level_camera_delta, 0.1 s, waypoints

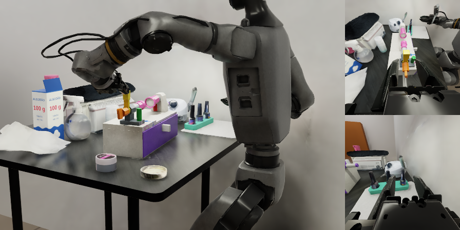R 195 242 1418, -77 -2 63, 63 1 77, 40. L -134 155 1041, 33 46 82, 93 0 -38, 33. Camera 340, 0 21 98, 100 -1 0

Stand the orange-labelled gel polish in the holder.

done
